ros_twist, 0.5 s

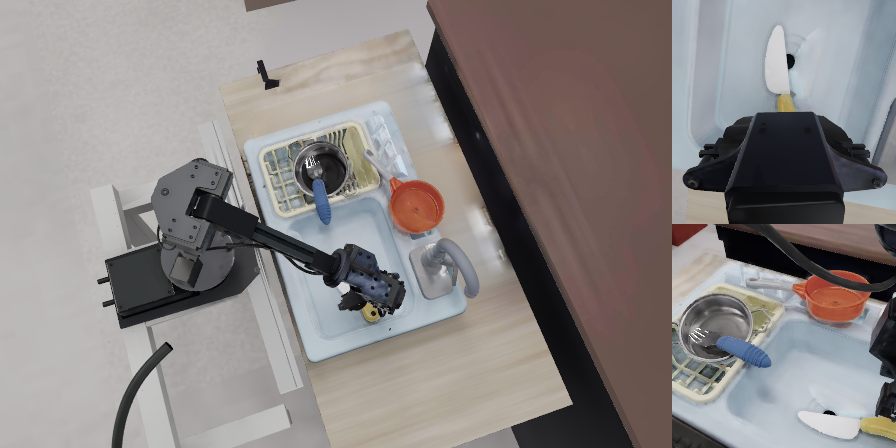R 233 -145 115, -6 18 -98, 98 19 -2, 41. Camera 140 -277 1036, 9 26 -96, 95 -32 0

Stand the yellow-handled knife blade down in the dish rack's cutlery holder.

twist: {linear: {x: -0.004, y: 0.006, z: -0.023}, angular: {x: 0.02, y: 0.03, z: 0.19}}
gripper: {position: 0.041}
